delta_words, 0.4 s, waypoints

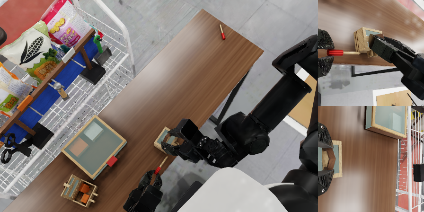R 26 987 280, -58 71 40, 57 0 82, 37. L -13 998 157, 28 65 71, 80 25 -54, 11. Camera 1054, 0 93 38, 100 0 0

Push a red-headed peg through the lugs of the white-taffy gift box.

R tipaway 0 close 37 L right 14 down 6 away 18 tipaway 1 cw 1 close 11
